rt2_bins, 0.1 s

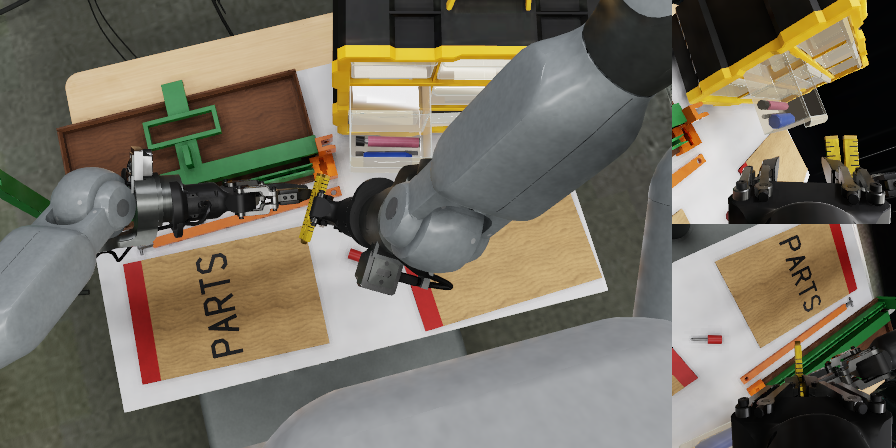R 340 -28 234, 32 32 -89, 38 82 43, 7. L 386 -25 191, -6 -95 -31, -44 -26 86, 50. Camera 120 1 1197, 20 -5 -98, -25 -97 0

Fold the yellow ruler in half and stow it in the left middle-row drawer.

0 128 128 128 128 128 128 255 127 127 129 128 128 128 107
